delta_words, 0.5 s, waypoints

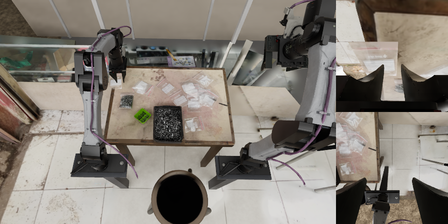R 386 548 459, 1 86 50, 100 -1 0, 87. L -233 854 622, 0 100 -2, 100 0 5, 32. Camera 868, 2 89 45, 100 -2 0

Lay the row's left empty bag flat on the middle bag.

R right 0 L left 3 down 9 near 6 tipnear 1 tipleft 1 close 32
